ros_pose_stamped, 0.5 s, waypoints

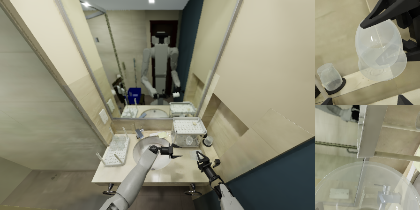R 446 -235 281, 95 32 -7, -1 -16 -99, 71. L 472 -114 279, -6 -100 -1, -94 5 -34, 55. Base. Camera 153 61 983, 79 1 -61, 0 -100 0
right_pose: {position: {x: 0.4459, y: -0.2353, z: 0.2805}, orientation: {x: -0.623, y: 0.380, z: -0.440, w: 0.523}}
right_gripper: {position: 0.0706}
left_pose: {position: {x: 0.4720, y: -0.1142, z: 0.2786}, orientation: {x: 0.390, y: -0.593, z: 0.566, w: 0.419}}
left_gripper: {position: 0.0550}
base: {forward: 0.0000, left: 0.0000, turn_left: 0.000}

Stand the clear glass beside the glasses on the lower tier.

right_pose: {position: {x: 0.4044, y: -0.2244, z: 0.2110}, orientation: {x: -0.753, y: 0.231, z: -0.508, w: 0.349}}
right_gripper: {position: 0.0578}
left_pose: {position: {x: 0.4979, y: -0.0405, z: 0.2195}, orientation: {x: 0.548, y: -0.663, z: 0.435, w: 0.266}}
left_gripper: {position: 0.0485}
